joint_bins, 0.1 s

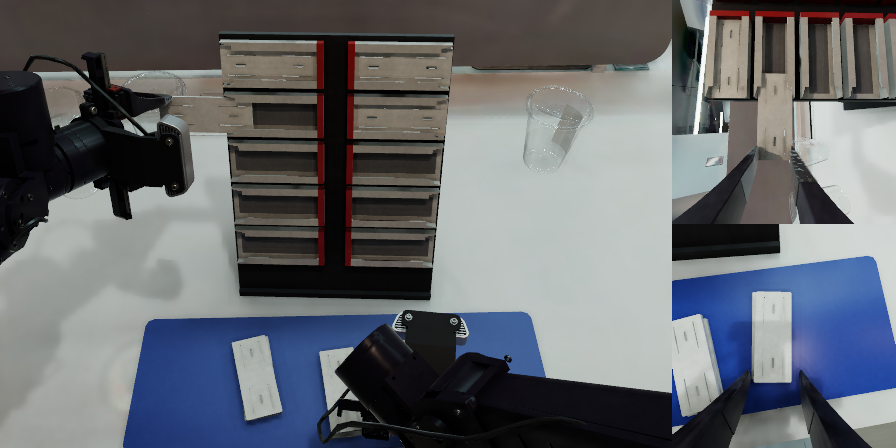R joints 44 106 61 -26 25 48, 320 -83 21, 49 -8 -87, -14 -99 1, 51. L joints -4 108 83 6 29 90, 558 195 237, 80 -52 -30, -35 2 -94, 38. Camera 8 10 708, 64 0 -77, -1 -100 -1

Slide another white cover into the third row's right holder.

128 128 128 128 128 128 152 125 128 128 128 126 127 79
